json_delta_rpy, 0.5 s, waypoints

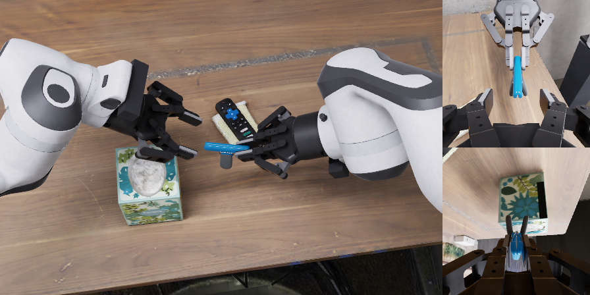R 451 -46 210, 21 80 -57, -97 25 0, 13. L 478 49 237, -21 -79 -57, -97 26 -1, 54. Camera 11 68 1133, 44 -7 -90, -15 -99 0

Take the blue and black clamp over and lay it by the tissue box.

{"right": {"position": {"x": 0.1, "y": -0.8, "z": 0.8}, "rotation": {"roll": 0.1, "pitch": -0.1, "yaw": 0.0}, "grip": 0.00}, "left": {"position": {"x": -10.4, "y": -35.3, "z": -26.9}, "rotation": {"roll": -0.1, "pitch": 0.0, "yaw": -0.1}}}
